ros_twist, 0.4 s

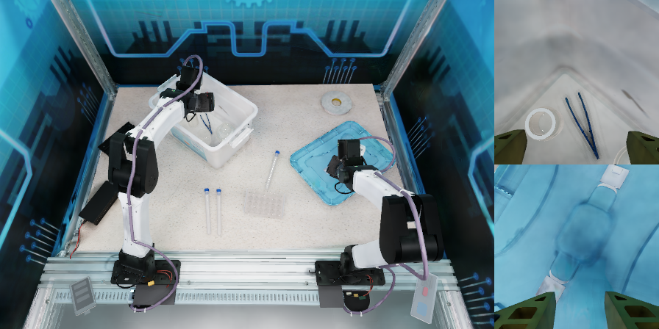R 335 -316 56, 56 -16 -82, -42 -90 -12, 31. L 550 177 149, 66 -2 -75, 1 -100 4, 66. Camera -169 0 953, 50 0 -87, 0 -100 0

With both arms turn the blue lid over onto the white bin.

right_twist: {linear: {x: -0.058, y: -0.036, z: 0.039}, angular: {x: 0.08, y: 0.21, z: -0.41}}
right_gripper: {position: 0.030}
left_twist: {linear: {x: -0.083, y: 0.011, z: 0.078}, angular: {x: -0.10, y: -0.19, z: -0.49}}
left_gripper: {position: 0.067}
